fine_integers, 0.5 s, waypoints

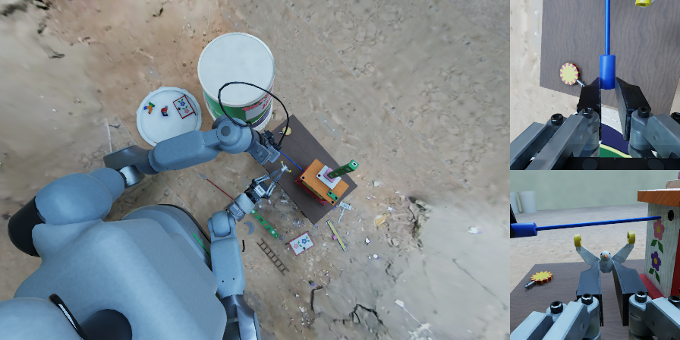R 438 45 229, 100 2 -3, 2 -100 0, 11. L 469 133 264, 41 -17 -90, -91 -14 -39, 12. Camera 274 3 1205, 9 11 -99, 77 -64 0
43773,4457,22867,-22455,-256,-21722,1136,46923,13325,26363,-21762,19510,-6398,1232

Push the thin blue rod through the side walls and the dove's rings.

43762,4465,22924,-22457,-248,-21726,0,47194,12392,26575,-21732,19535,-6377,0
